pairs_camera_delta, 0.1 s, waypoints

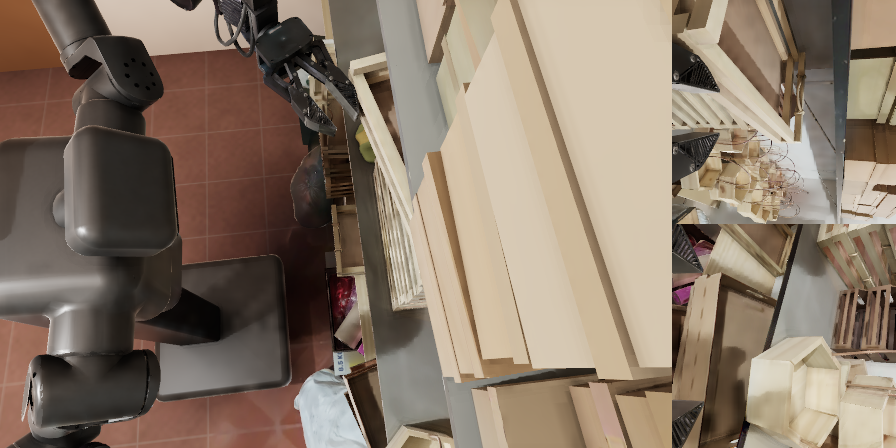R -33 485 777, 72 -18 67, 47 83 -28, 103. L 8 -152 604, 62 78 -9, -78 60 -20, 37. Camera 950, 0 -33 -94

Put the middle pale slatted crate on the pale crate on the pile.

L: position x=+13 y=-8 z=+3 rotation rx=+1.6 ry=-1.3 rz=+2.5 grip=+1
